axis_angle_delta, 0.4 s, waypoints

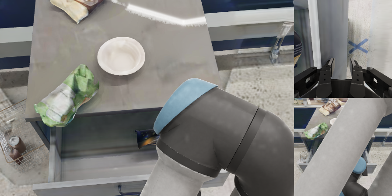R 408 -84 -148, 38 -1 -93, -93 4 -38, 32. Camera 118 16 929, 50 -7 -86, -13 -99 0

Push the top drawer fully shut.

position: 5.9 -0.8 0.0; rotation: -0.09 -1.00 0.04 2.2; gripper: 3.2
